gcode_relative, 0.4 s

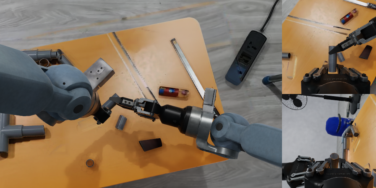R 403 65 114, 32 95 -5, 7 -8 -99, 22. L 378 94 115, 13 -14 -98, -75 -67 0, 23. Camera 130 11 1084, 28 -1 -96, -4 -100 0

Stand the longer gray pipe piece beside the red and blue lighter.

T1 G91 G1 X8.4 Y-8.5 Z9.7 A-11.3 B-10.4 C1.0 S0.0
T2 G91 G1 X10.0 Y-9.0 Z-0.5 A-11.2 B-10.1 C0.7 S0.0
